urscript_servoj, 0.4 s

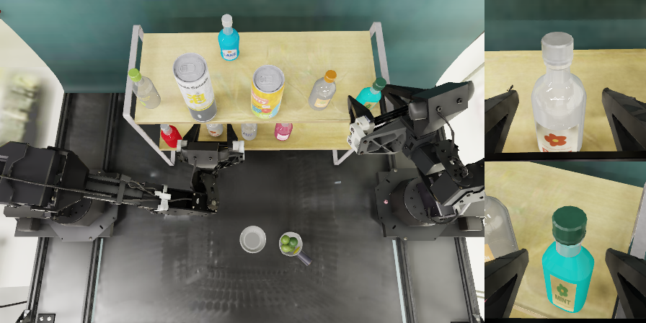R joints 10 -35 28 111 -83 -100, 146 -224 400, 88 33 -34, 36 -93 1, 59. L joints -5 16 19 -98 -89 53, 170 77 226, 99 -2 -13, -2 -100 1, 61. Camera -117 -4 894, 27 2 -96, 0 -100 -2
servoj([0.1809, -0.6051, 0.4920, 1.9433, -1.4441, -1.7384]) # right
rq_move(33) # right
servoj([-0.0870, 0.2838, 0.3347, -1.7109, -1.5492, 0.9319]) # left
rq_move(25) # left

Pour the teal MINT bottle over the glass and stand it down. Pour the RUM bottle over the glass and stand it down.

servoj([0.1714, -0.6066, 0.5109, 1.9487, -1.4322, -1.7296]) # right
rq_move(29) # right
servoj([-0.0803, 0.3037, 0.3496, -1.7077, -1.5411, 0.9220]) # left
rq_move(31) # left
